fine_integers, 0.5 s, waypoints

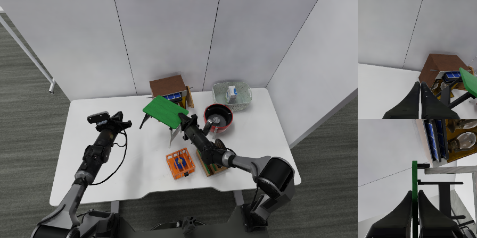R 380 -20 249, 89 46 -9, -22 25 -94, 6. L 373 233 298, 92 -19 -35, -8 -95 29, 0. Camera -97 25 1035, 51 -4 -86, -6 -100 0
37954,-1993,24941,-12784,11077,-5758,592,37269,23335,29780,23649,1357,15863,0

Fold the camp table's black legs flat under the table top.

39285,-1072,27098,-11466,11400,-4157,0,41632,21088,29365,21717,2072,16466,39
